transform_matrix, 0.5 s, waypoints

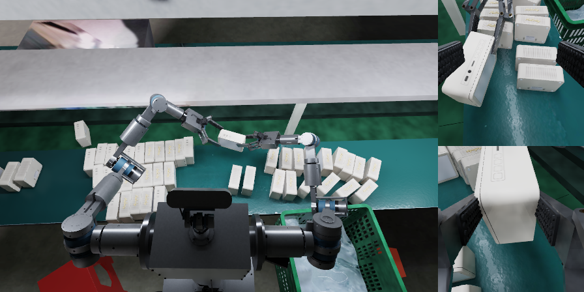R 580 -166 207, 32 77 -55, 92 -39 -1, 48. L 526 -60 317, -9 -78 -62, -99 11 0, 92. Camera -185 -38 1352, 54 -1 -84, 1 -100 2
right matrix: 0.217 0.922 0.319 0.580 0.502 -0.386 0.774 -0.166 0.837 -0.008 -0.547 0.207; gripper: 0.048
left matrix: -0.067 -0.994 -0.087 0.526 -0.614 0.109 -0.781 -0.060 0.786 0.001 -0.618 0.317; gripper: 0.092

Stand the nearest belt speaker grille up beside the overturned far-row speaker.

right matrix: 0.068 0.994 0.085 0.506 0.538 -0.109 0.836 -0.208 0.840 -0.011 -0.542 0.268; gripper: 0.005
left matrix: -0.072 -0.994 -0.087 0.526 -0.611 0.113 -0.784 -0.060 0.789 -0.003 -0.615 0.321; gripper: 0.093
